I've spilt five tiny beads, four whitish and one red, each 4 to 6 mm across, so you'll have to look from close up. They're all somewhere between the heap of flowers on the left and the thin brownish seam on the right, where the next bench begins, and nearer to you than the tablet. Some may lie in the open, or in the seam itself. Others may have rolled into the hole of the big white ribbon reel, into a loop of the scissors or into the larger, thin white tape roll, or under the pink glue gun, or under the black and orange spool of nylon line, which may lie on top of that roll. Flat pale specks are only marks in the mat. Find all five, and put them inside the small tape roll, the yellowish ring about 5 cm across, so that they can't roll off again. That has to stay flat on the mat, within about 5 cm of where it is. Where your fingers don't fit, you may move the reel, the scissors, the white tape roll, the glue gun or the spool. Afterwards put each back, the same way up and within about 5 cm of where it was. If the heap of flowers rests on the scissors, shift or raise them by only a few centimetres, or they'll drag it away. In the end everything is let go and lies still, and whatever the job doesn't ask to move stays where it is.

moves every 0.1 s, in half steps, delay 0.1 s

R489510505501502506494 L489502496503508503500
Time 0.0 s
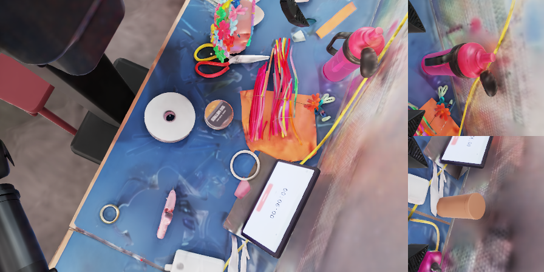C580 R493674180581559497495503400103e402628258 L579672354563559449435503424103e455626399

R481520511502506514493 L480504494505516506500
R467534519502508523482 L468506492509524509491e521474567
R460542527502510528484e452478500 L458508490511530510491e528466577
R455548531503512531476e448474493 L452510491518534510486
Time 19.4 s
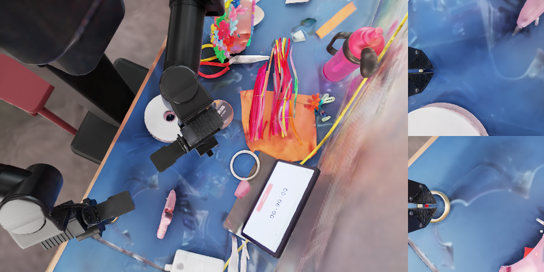C580 R433716231500600500537500407005e371606262 L500718280500600500444500583004e494633360

R505500502
hold
hold
hold
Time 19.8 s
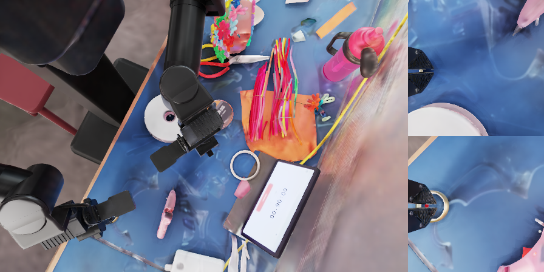C580 R434716231500600500538500407005e372606262 L500718279500600500444500583004e494633360

hold
L500502500
L498504501
L499504503
L499506503
L499508503
L498506501e513496494
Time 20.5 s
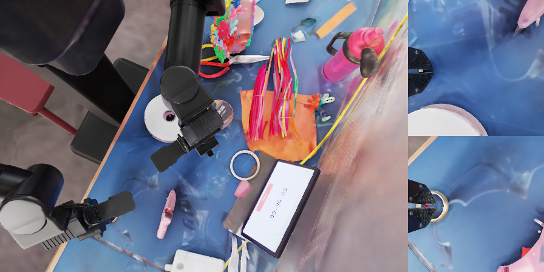C580 R434716231500600500538500407005e372606262 L500719279500600499443501582004e494633360

L500500500
L500500500500500500500
hold
hold
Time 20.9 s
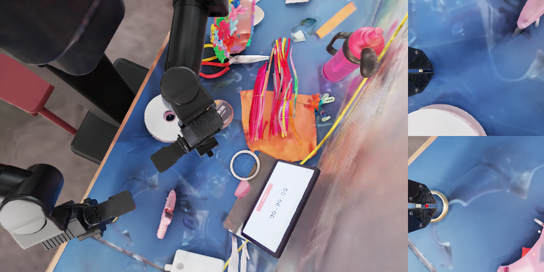C580 R434716231500600500538500407005e372606262 L500719279500600499443501582004e496632360

hold
R497508497500500500490 L498500501500500500514
R494518496 L498500501500500500511
R496514495497502499514 L498492501500500500507
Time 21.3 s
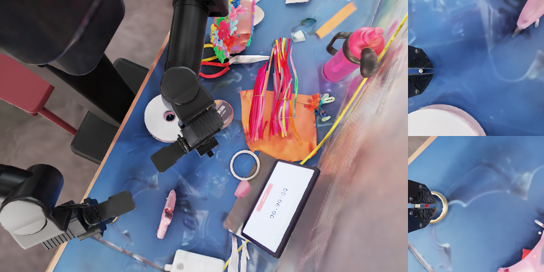C580 R433717231500600501538501408004e372606262 L500719279500600499443501582010e496632360

R498504496497502499510 L500482500
R500488500500500500507 L502464505
R499478498 L509448509
R511476504498498501500 L523448522496492502500e540492535
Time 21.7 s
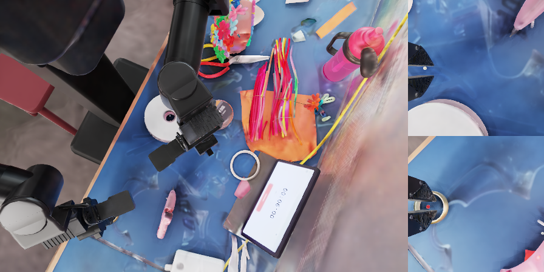C580 R433717231500600500538500407013e372606262 L499714280499600499443500582014e497632362

R521482512498494501500 L534452537494486505500e544490553
R530486522501492497500 L543456547494486507500
R540490526499490498500 L544462548493482508500
R550494532500488500500 L544468555493480508500
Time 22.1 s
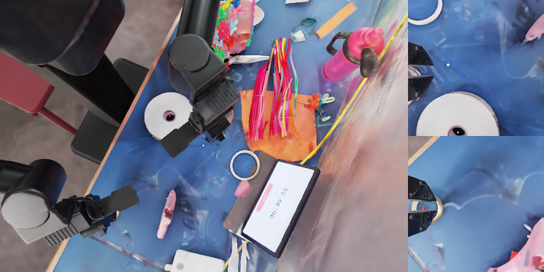C580 R437714234500600500542500409013e372607261 L505704287495600495435501576014e503631371

R559496539501486497500 L540472559493480510500
R540496521499492498500 L526484539495486504500
R540498526500492500500 L527484536495486504500
R552498532499488498500 L529474546493482508500e509482559
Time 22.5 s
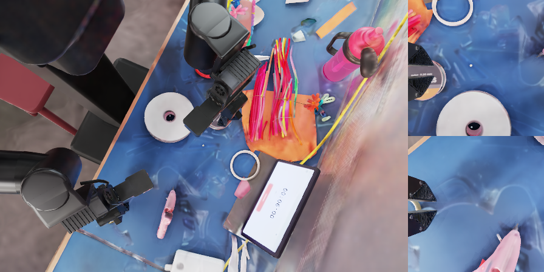C580 R445713240499600500548500412013e376611259 L512699296490599489426500568014e505629384

R560500541501486497500 L545470556490478507500
R537500525500492500500 L531482539495488502500
R539500524500492500500 L527484540495486504500
R549500531500488500500 L529476546491482509500
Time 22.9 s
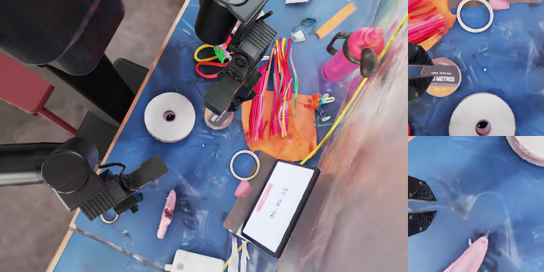C580 R454713246500600500555500416013e382616257 L518694304488598482419500558014e506626395

R559500539501486497500 L544474559490478507500
R540500526499492498500 L527486540495488502500
R540500526499494498500 L523488542495488502500
R551500534500490500500 L528480549492482506500
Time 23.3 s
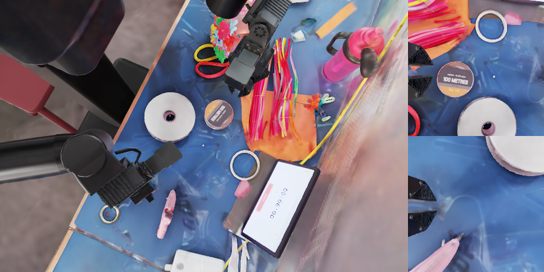C580 R463713252500600500561500421013e389621257 L525690312486596474412500548014e504622405

R561498543502486499500 L544478564491478504500
R542498525501492497500 L525488541495486502500
R540500526499492498500 L522490545495486502500
R548500533499490498500 L527484549489482505500
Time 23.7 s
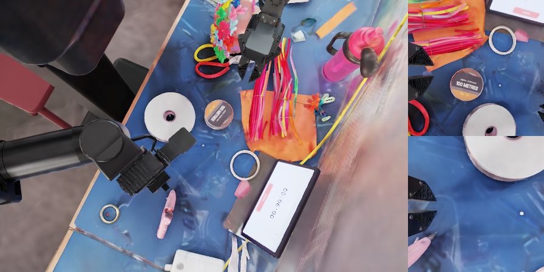C580 R472713258500600500567500426013e397626257 L531686321487593466407501537014e499617415

R561498543501488497500 L540482565491478504500
R540498526500492500500 L522492545495488504500
R542498525500492500500 L522494545495488502500
R552500532499488498500 L531490554490482502500
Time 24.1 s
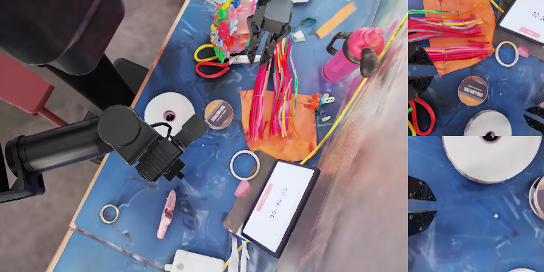C580 R480713265499600500572500431013e405629259 L537682330489590458404500527014e493612422

R562498540501486497500e557516496 L539488568490476502500
R538498527500492500500e543510487 L519496546495484502500
R538500520499492498500 L516498541495486502500
R539502524499490498500 L521494541493486503500
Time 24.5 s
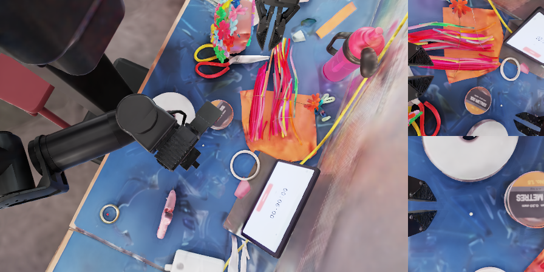C580 R489713271499600500577500436013e413632259 L543679339493587451401501515014e486609427

R540500526499492498500 L527494545495486502500
R533500520499494498500 L518494536495488502500
R526502519500494500500e534504487 L515496528494490501500
R516500510e526500480 L507500515496494502500
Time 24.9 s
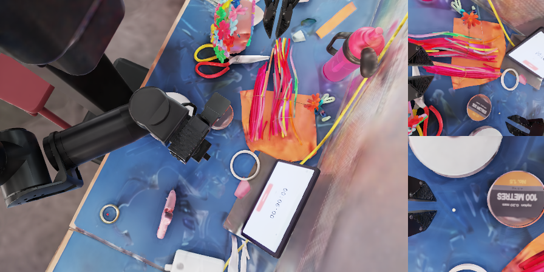C580 R495714275500600500580500441013e419633260 L548677347497584446400500506014e480609428

R515502500 L504502514498494501500
R511508504499498498500 L506498513
R510508507 L507498515498496501500
R509506509502498499500e517500488 L508498512496496502500
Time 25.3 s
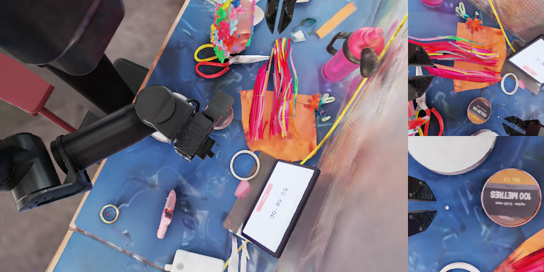C580 R497715276500600499582500442013e423633258 L550677349499583445400501503014e478609428

R510506507502496499500e519500485 L508500512496496502500
R513504499 L506500513498494501500
R510506502 L505498511
R507504506 L502500505
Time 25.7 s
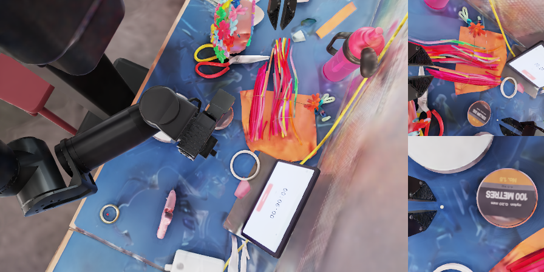C580 R499716277500600500583500444013e425633257 L551676352500582443400500500014e477609428

R504500505
hold
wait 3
R505500506
R507502510
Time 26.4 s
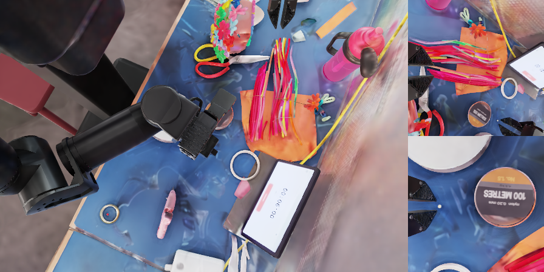C580 R499717278500600500583500444013e426633257 L551677352500582443400500499014e477609428

R507502510
R509504509
R508502507e518500492
R504506505e516498486
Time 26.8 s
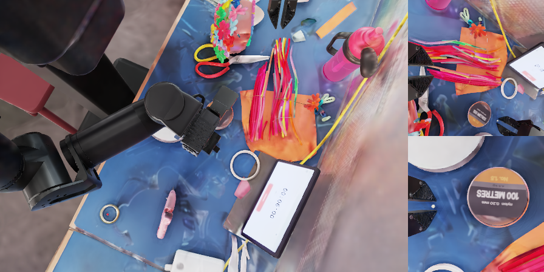C580 R501717280500600501583500444013e428634259 L551677352500582443400500499014e477609428

R504508494
R499510494
R498508496
R497506499
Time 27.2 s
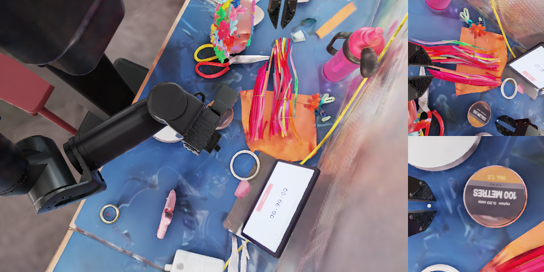C580 R502719280501600500583500444013e430634257 L551676352500582443400500499014e477609428

R498504501
R498504501e509498487
R497506499e511498486
R500500500
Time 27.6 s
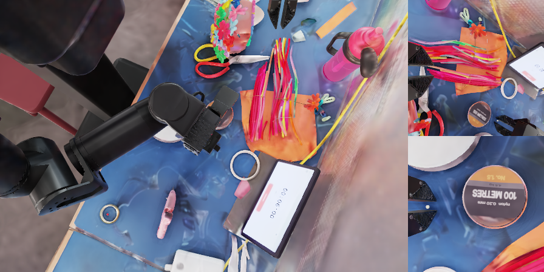C580 R501720281500600501582500443013e430633257 L551676352500582443400500499014e477609428

R500500500
hold
hold
hold
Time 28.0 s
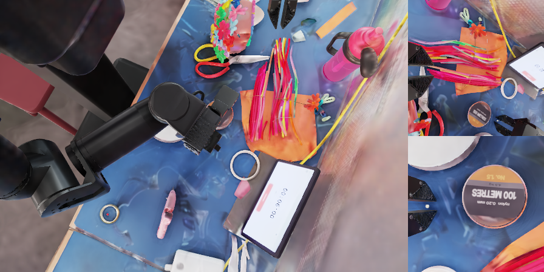C580 R502720281500600500583500444013e431633256 L551676352500582443400500499014e477609428

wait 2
R500504500
R500504500500500500488
R497502499500500500488
R496502500501500502493
R496500500
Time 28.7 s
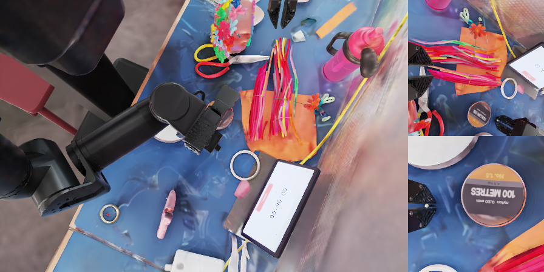C580 R502720281501600500583499444005e431633256 L551676352500582443400500499014e477609428

R496500500
hold
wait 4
R490482493500500500509
R483464486
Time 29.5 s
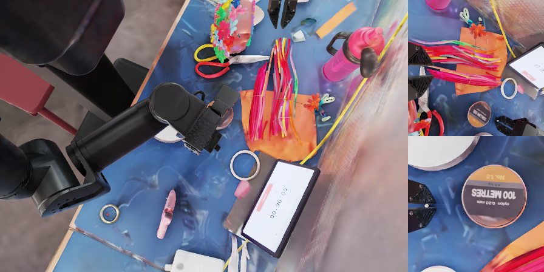C580 R501719281500600501583500444005e430633255 L551676352500582443400500499014e477609428

R468466473
R453478464501502497500
R445486461
R445492461
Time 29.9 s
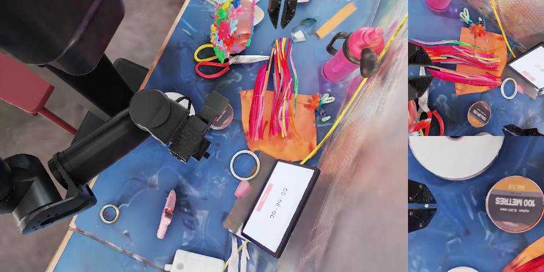C580 R493714275500600501582500443005e423631248 L551676352500582443400500499014e477609428

R444496459
R441498456e430478481
R464498474e454488496
R461500476500504500500
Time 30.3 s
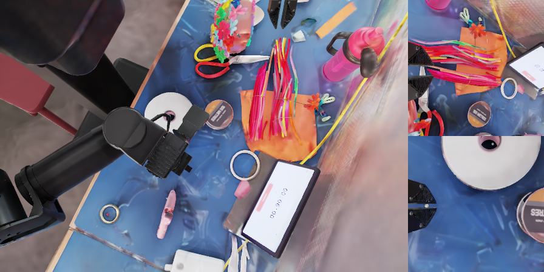C580 R482713266500600501582500443005e411627242 L551676352500582443400500499014e477609428

R454498466
R441500456
R464498473
R464498473
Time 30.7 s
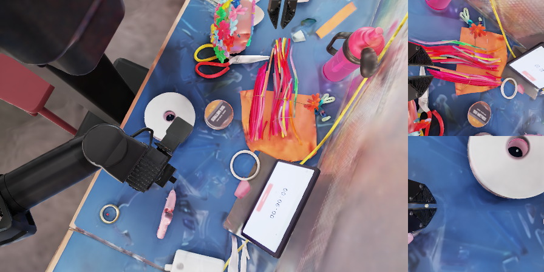C580 R473713260500600501581500442005e401622239 L551676352500582443400500499014e477609428

R454498466500502500500
R440498455
R464498474
R464498473
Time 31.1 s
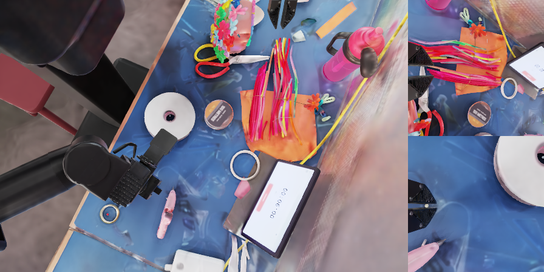C580 R464713253500600501581501441005e393616235 L551676352500582443400500499014e477609428

R454498466501502497500
R442498454
R462498473
R462498473
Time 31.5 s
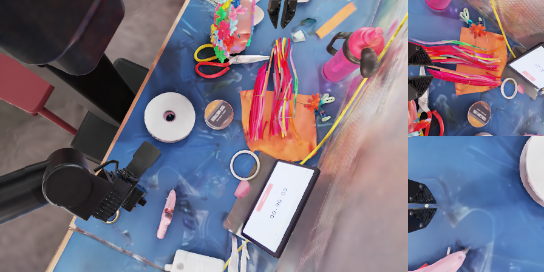C580 R455713246500600501580500440005e386608231 L551676352500582443400500499014e477609428

R454498466500502500500
R441498452
R464498473
R465498476
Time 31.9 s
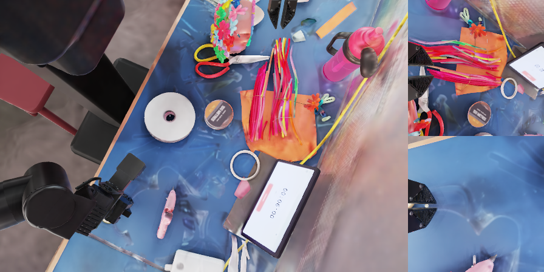C580 R446713240500600501579501439005e380600229 L551676352500582443400500499014e477609428

R467500475
R462500469
R466502474498502501500
R473500479
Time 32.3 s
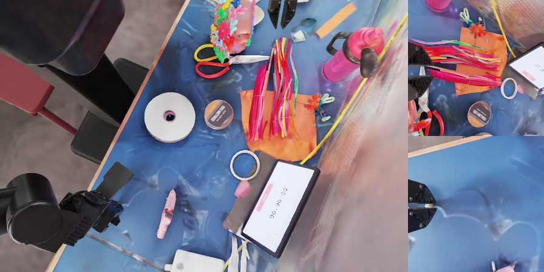C580 R439713235500600501579501439005e377594227 L551676352500582443400500499014e477609428

R484500490
R489504490
R491508491
R491508489
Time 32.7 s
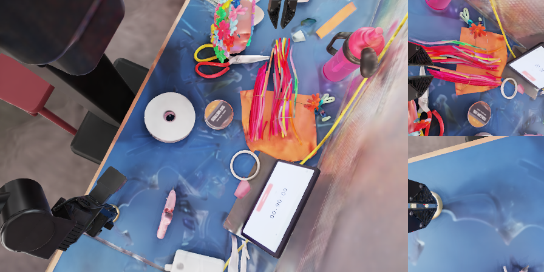C580 R436714233500600501579501439005e376591227 L551676352500582443400500499014e477609428

R491506491
R491506491
R491506491
R493504494
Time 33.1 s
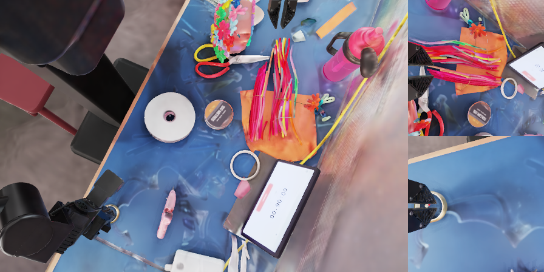C580 R434715231500600501579501439005e375591227 L551676352500582443400500499014e477609428

R498502496
hold
hold
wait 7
R505510498500502500490
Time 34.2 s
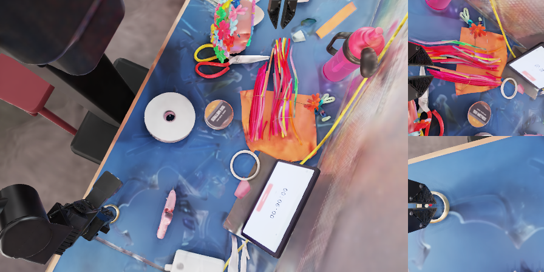C580 R433716231500600501579500439005e375591227 L551676352500582443400500499014e477609428

R510520493
R507514497500500500514
R503504501500500500510
R499500503502500499507
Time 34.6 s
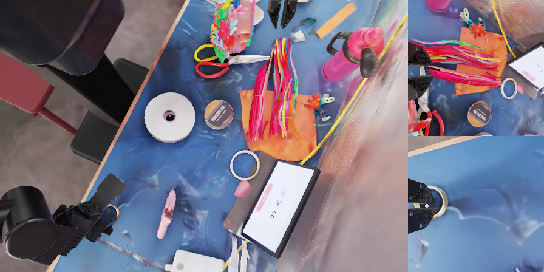C580 R435718229500600500579500438009e376593227 L551676352500582443400500499014e477609428

hold
hold
R496500502
hold
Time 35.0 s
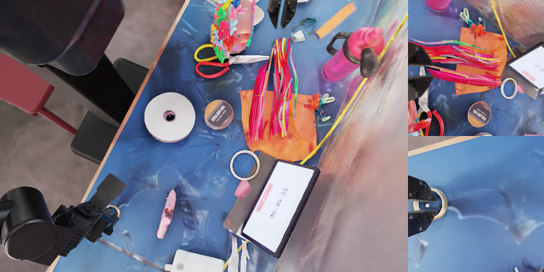C580 R435718230501600501579500438013e376592227 L551676352500582443400500499014e477609428

R499490503
R501478502
R510466507500494500500
R516460515502490499500
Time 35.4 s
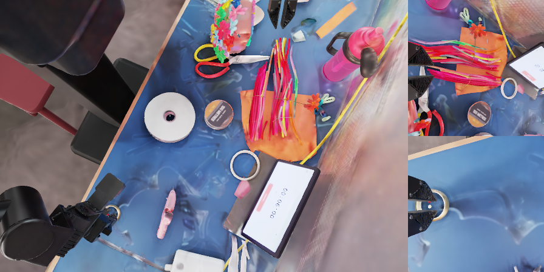C580 R435715230500600501579500439013e376591227 L551676352500582443400500499014e477609428

R534468533503478497510
R545478546505470496510
R540488539505478496507
R541492538503478497511
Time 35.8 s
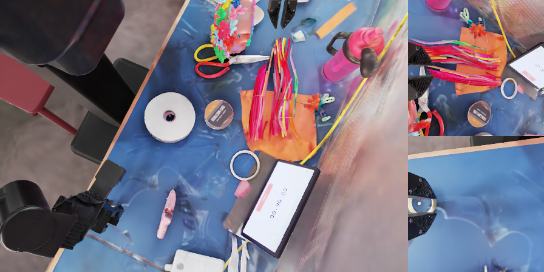C580 R441710237501600503587501451021e378590223 L551676352500582443400500499014e477609428

R548492549505470498510
R544492544505476498507
R545494541505476496511
R550494552506472495509
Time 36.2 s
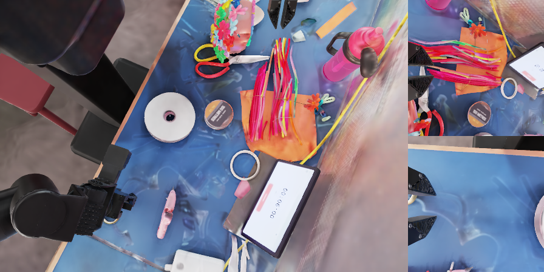C580 R448709245501600506595501467032e383594221 L551676352500582443400500499014e477609428

R542496540505478496506
R540498541504476498510
R545498552506470499509
R542496545505478498506
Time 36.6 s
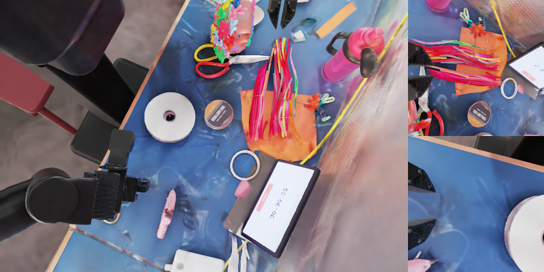C580 R455708255500599510599501486042e387600221 L551676352500582443400500499014e477609428

R542496540503478497510
R542498554505472498509
R538498545505478498506
R538498545504476498511
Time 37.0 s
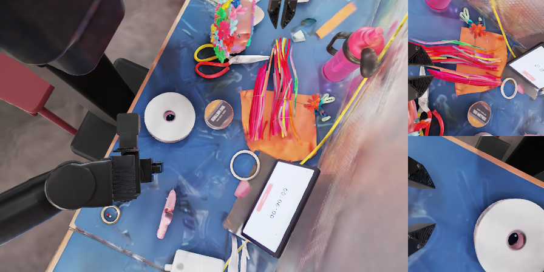C580 R463707265499599514600500504053e393607223 L551676352500582443400500499014e477609428

R538500555504470500509
R535498548506478499507
R536498545506478499511
R536500556504472500509e541540528
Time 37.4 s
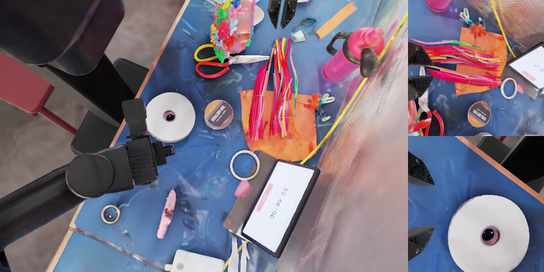C580 R468707274495598517598501522063e400614226 L551676352500582443400500499014e477609428

R535498548504476498506e536534526
R534498551506478499510
R534500555505472502509
R531498550504476500507
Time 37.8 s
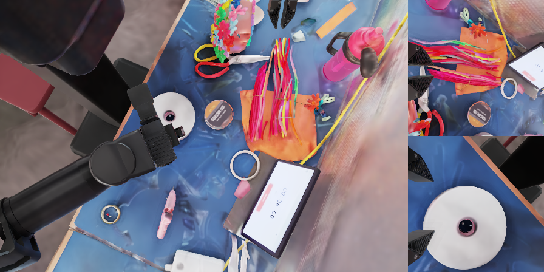C580 R474707285491598519592501540074e408621231 L551676352500582443400500499014e477609428

R531502550504476500507
R528506558505472502505
R527504549504478500500
R521506541503482501500
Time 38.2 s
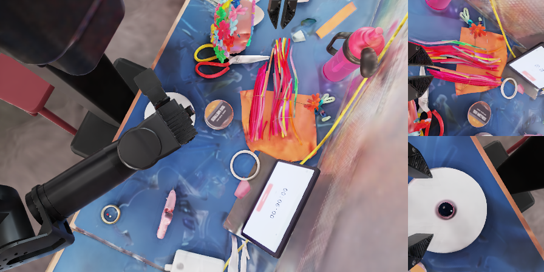C580 R479708296486597520583500556081e419626236 L551676352500582443400500499014e477609428

R513508538503482501500
R513506538503484501500
R510504528501486502500
R511502524503488501500
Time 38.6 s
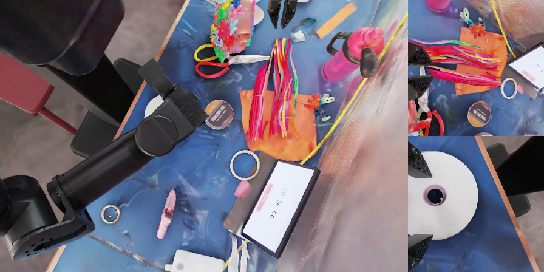C580 R481710303483597519575500566082e426629240 L551676352500582443400500499014e477609428

R508502512
R504502509500496500500
R503502512500496500500
R505502515502494499500e523500498
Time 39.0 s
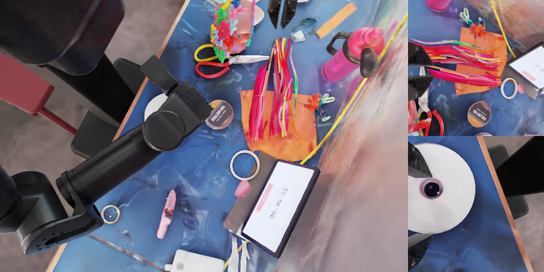C580 R482710306481596519572500569082e430629241 L551676352500582443400500499014e477609428

R506504513500494500500e524498496
R506504508500494500500
R505502511501494502500
R503500507
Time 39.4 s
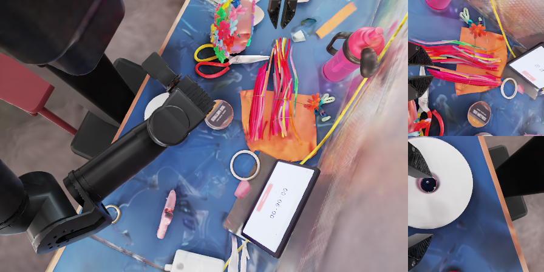C580 R483711309480596519569500572082e433629242 L551677352500582443400500499014e477609428

R504498505
hold
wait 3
R501504502
R501510502
